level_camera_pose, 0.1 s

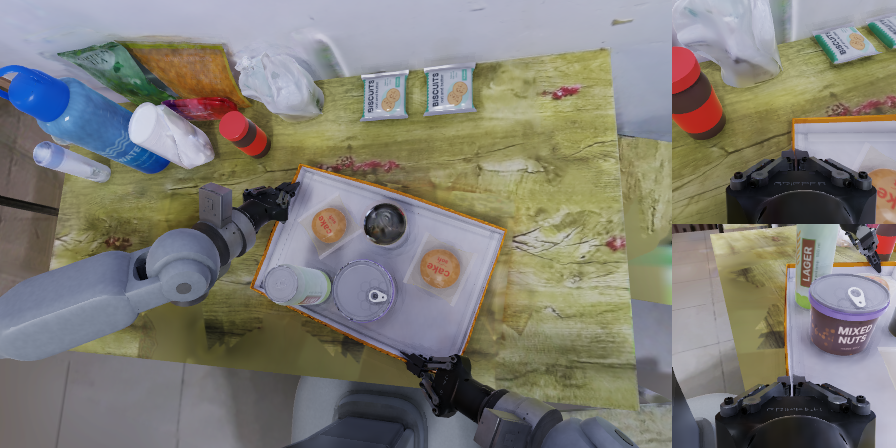R -84 697 -94, -74 60 30, 38 0 93, 3. L -282 696 220, 25 77 59, 93 0 -38, 3. Camera 719, -27 94 18, 96 28 0
R479674226426560530538500593003 L429674305525577559593500462003

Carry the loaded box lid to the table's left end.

R479674226426560530538500593000 L430674305525576560593500462000
